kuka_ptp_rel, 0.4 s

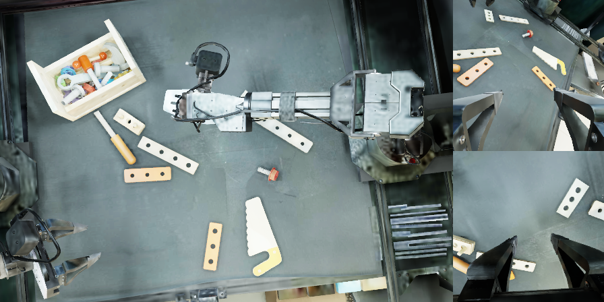R joints -11 21 1 -9 67 101, 106 -37 91, 15 -2 -99, -30 -95 -2, 46. L joints -68 -24 52 -112 -69 39, -143 209 196, 17 -86 -49, -81 -40 43, 61. Camera -76 -63 1097, 9 -2 -100, -12 -99 0

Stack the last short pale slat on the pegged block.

R: PTP_REL {A1 -1.14, A2 -4.48, A3 13.32, A4 -1.19, A5 -3.28, A6 21.99}
R: GRIP(45.7)
